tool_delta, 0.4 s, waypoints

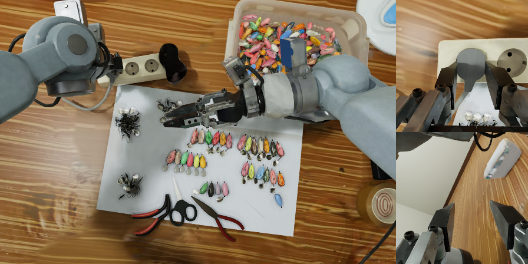R -33 514 72, -98 5 -22, -6 88 47, 40. L -185 696 212, -3 98 21, 99 0 16, 29. Camera 748, 3 99 10, 100 -3 0

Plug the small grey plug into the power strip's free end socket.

R500500500500500500501 L495498503500500500522
